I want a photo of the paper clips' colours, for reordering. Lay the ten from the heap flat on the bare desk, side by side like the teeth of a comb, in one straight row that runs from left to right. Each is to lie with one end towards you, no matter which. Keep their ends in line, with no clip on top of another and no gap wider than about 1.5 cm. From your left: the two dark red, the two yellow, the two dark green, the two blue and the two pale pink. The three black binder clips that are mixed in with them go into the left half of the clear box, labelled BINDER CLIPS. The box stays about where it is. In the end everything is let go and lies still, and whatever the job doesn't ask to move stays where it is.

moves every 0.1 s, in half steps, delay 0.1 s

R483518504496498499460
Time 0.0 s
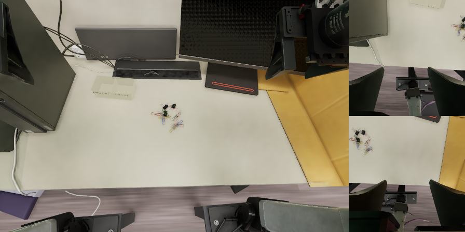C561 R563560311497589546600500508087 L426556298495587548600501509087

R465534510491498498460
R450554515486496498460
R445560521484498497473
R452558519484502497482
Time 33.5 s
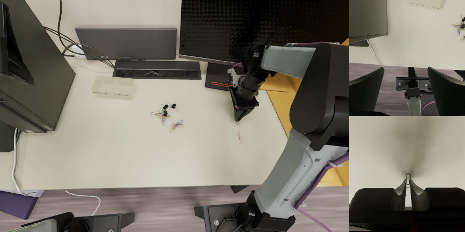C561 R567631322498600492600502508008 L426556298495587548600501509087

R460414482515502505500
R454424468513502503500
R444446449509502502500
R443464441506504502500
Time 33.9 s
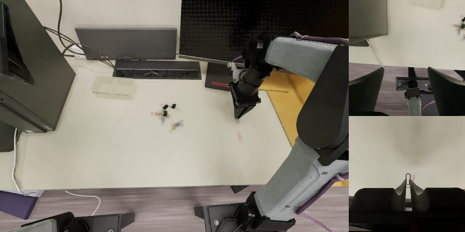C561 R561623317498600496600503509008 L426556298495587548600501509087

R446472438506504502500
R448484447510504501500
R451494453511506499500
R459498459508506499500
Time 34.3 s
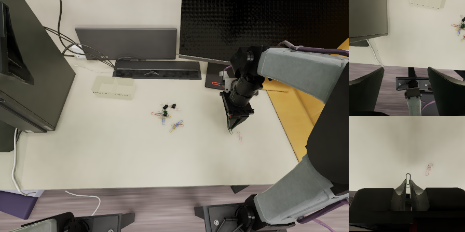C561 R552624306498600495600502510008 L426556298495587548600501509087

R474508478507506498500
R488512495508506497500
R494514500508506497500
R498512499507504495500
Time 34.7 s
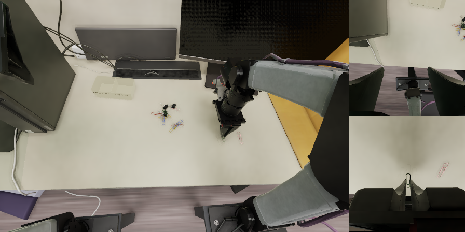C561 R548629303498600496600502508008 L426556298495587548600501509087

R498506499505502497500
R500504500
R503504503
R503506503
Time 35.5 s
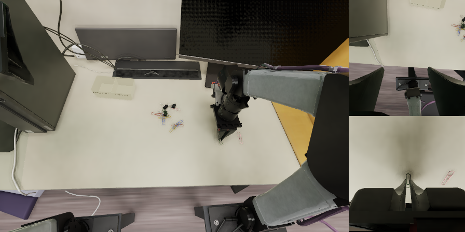C561 R548634303499600497600501507008 L426556298495587548600501509087

R503496503
R503494503
R503494503
R503494503
R502494504
R502494504
R502494504
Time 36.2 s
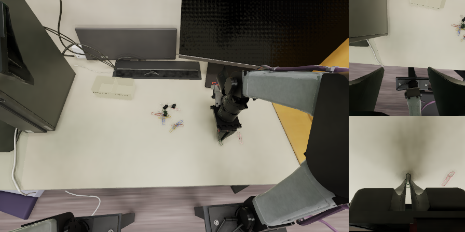C561 R548635303500600497600500507008 L426556298495587548600501509087

R500494503
R500494503
R500494503
R500494503
R500494503
R500494503
R500494503
R500494503
R500494503
R500494503
R499496502
hold
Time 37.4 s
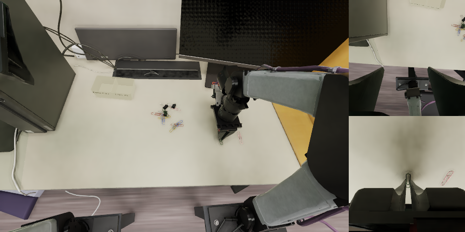C561 R548634303500600498600500507008 L426556298495587548600501509087

hold
hold
R499498502500500500508 L519512508498492496460
R500498500500500500508 L540526518495484490460
R499482504500500500506 L556540527490476487468
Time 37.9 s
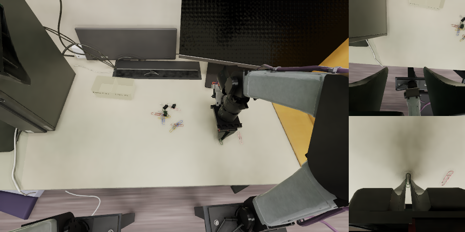C561 R548634303500600498600500507014 L429557299496588548600499510048

R498464509 L561548531487468484490
R497454516 L553548530488466487495
R496436526 L553550530486462488500
R496422523507500501500 L555550531487462491500
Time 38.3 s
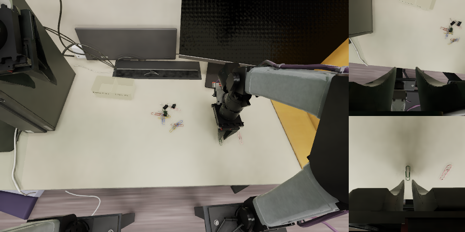C561 R548629303500600496600500507015 L440564304498591542597492521038

R497414519507500501500 L558552534485460493500
R510414516507500501500 L559554535485460493500
R522416508 L558554537487458494500
R533420502 L558552537487458494500
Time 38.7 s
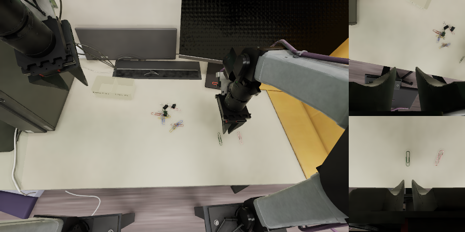C561 R548616302500600496600500507015 L451571309497594534593490536038

R555444494506498500500 L559552535488458495500
R570468489507498501500 L561548539488460495500
R578486477 L561540542491460495500
R571504463497492500500 L562536545494460495500
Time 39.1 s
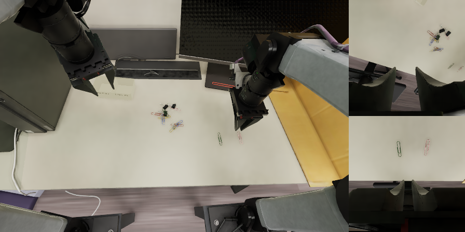C561 R558608301500600501600500503015 L462581314495597524585491552038

R562518458494490500500 L563536541494460495500
R554524462494490500500 L564536539494462495500
R546524471497492500500 L564536539494462495500
R538524477500492500500 L564538539491462495500
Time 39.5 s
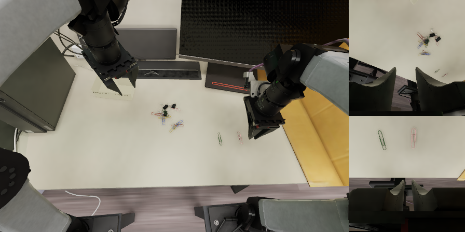C561 R566611294500600499600500504015 L473588320495598518575491565038

R532522478500492500500 L565538537490464494500
R523514483499494502500 L568542537491464492500
R515508492497494500500 L571542537491464492500
R510504498 L574540534489464491500
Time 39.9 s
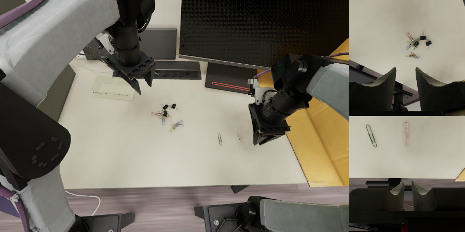C561 R569614291500600499600500505015 L483595326495599512564494577038

R508504499 L574544534489464491500
R507504498 L574548534488464490500
R507504498 L571550531488464490500
R507504498 L567558529491464489500
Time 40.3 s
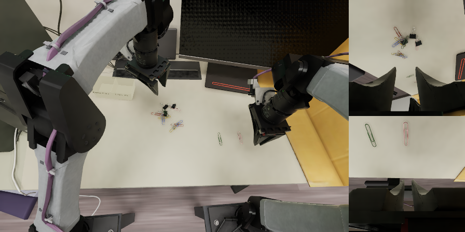C561 R569614291500600499600500506015 L494603332497600505550497586038

R507504498 L561564524492466491500
R507504498 L554560520492468493500
R506504500 L540558518495474496500
R503504500 L524554512497478497500
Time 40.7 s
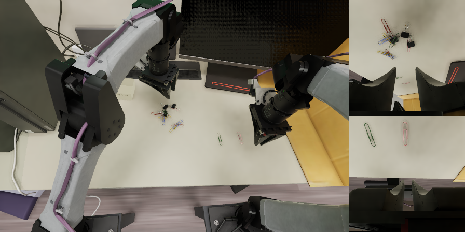C561 R570614291500600499600500507015 L502613335499600500537500593038

R501504498 L515548505496484499500
L507548492492486501500
L505534494494490500500
L503532490494494500500
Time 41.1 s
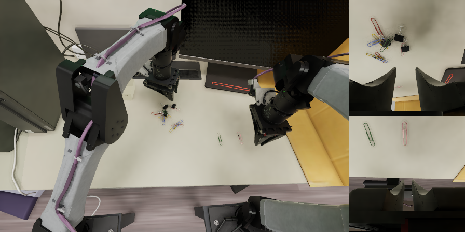C561 R570614291500600499600500508015 L503619336500600500530500595038

L504526493
L504524493
L505518494
L505518494
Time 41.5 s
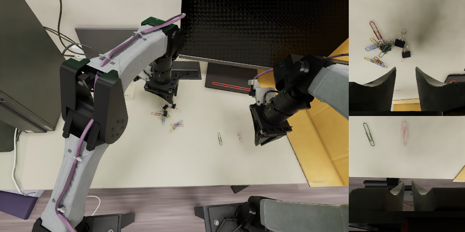C561 R570614291500600499600500507015 L503623336500600499529501596038

L504518493
L504512493
L504504493
L504498495
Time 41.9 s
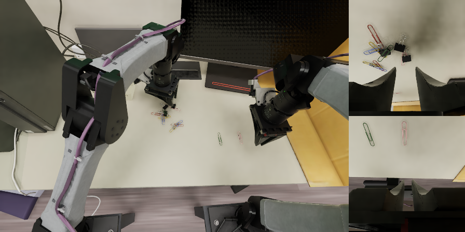C561 R570614291500600498600500507015 L503625336499600498529502596038

L505498494
L504498495
L504498495
L505498494
L504498495
L504496495
L504496495
L504496495
L504496495
L504496495
L504496495
L504496495
L504496495
L505496497
L504494498
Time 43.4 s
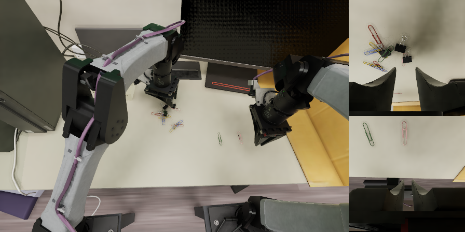C561 R570614291500600498600500507015 L503626336499600497529503596038

L504492498
L504492498
L504492498
L504494498
L504492498
L504492498
L503492500
L503492500
L504502501
L506512502
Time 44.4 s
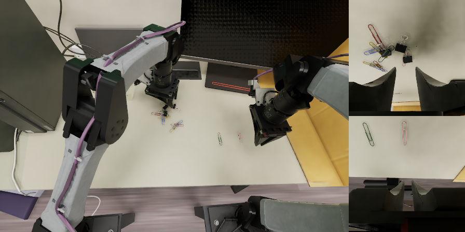C561 R570614291500600498600500507015 L503627336500600497529503596038

L504512501
L501514498
L501516498
L501516498
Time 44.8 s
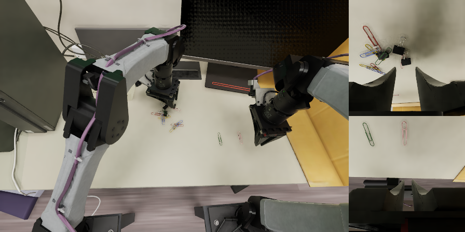C561 R570614291500600498600500507015 L504629336500600498529502596038

L501514498
L500516497
L500518497
L498514499
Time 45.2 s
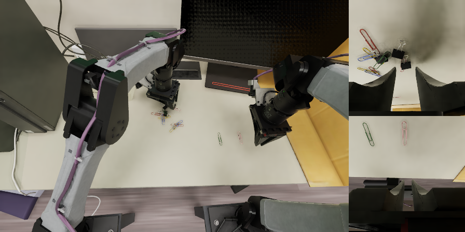C561 R570614291500600498600500507015 L504631336500600498529502596038

L500508500
L500506497
L498504499
L498504499
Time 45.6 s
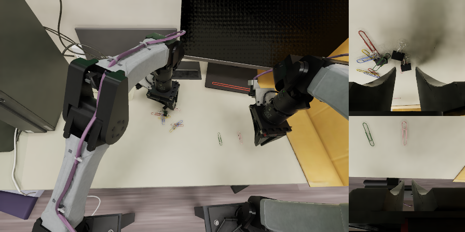C561 R570614291500600498600500507015 L504632336500600498529502596038

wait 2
L500508500
L500514500
L498514499
L498512496
L500508497
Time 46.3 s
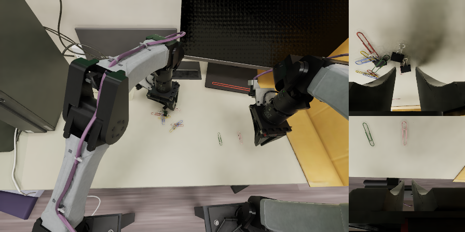C561 R570614291500600498600500507015 L504633336500600498529501596038

L500506500
L500506500
L500506500
L500506500
L500506500
L500506500
L500506500
L500506500
L500506500
L500506500
L500506500
L500506500
L500506500
L498504499
L500504500
L500504500
L500504500
L500504500
L500504500
L500504500
L500504500
L500504500
L500504500499500502471
L500504500499500502471
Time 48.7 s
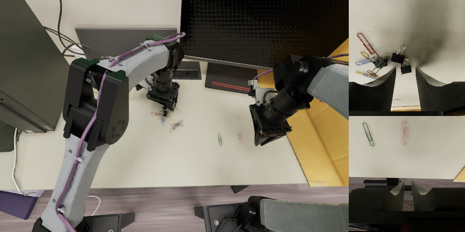C561 R570614291500600498600500507015 L504634336500600498529502596026

L502500501500500500484
L500498503503500500490
L502498501502500501490
L500498500500500500490
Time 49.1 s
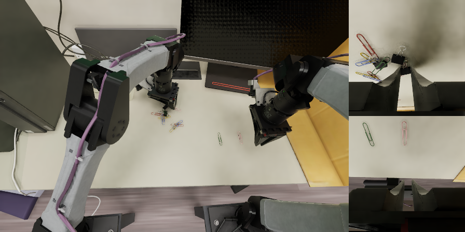C561 R570614291500600498600500507015 L504634336500600498529502596020

L503476505503500503490
L505454510503500505490
L505422512508512507490
L501402517513522509490
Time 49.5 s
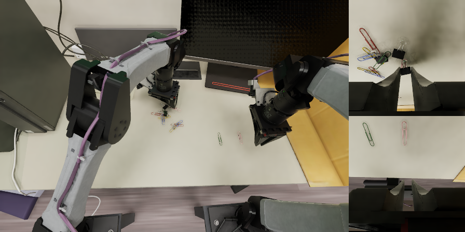C561 R570614291500600498600500507015 L505628336499600497530503595020

L473404522519536508490
L447416528520546507490
L418444525515550510490
L400450533513548509490
